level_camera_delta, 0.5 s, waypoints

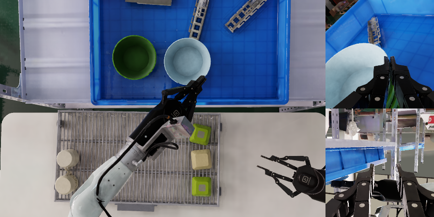R 235 1038 -82, -89 29 36, -37 2 -93, 25. L 61 952 135, 65 20 73, 57 50 -65, 3. Camera 1366, -4 100 7, 100 4 0

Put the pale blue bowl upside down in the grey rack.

R501500501500500500501 L480431443481502473497
